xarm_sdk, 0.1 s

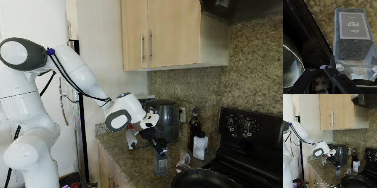R 473 -216 151, 46 -21 -86, 42 91 0, 59. Camera 25 -647 530, 61 78 -14, 79 -62 -2
arm.set_servo_cartesian([473.2, -216.2, 150.7, -180.0, 30.4, 155.1])
arm.set_gripper_position(561)

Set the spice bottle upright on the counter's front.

arm.set_servo_cartesian([465.4, -211.1, 140.1, -180.0, 33.3, 155.1])
arm.set_gripper_position(175)
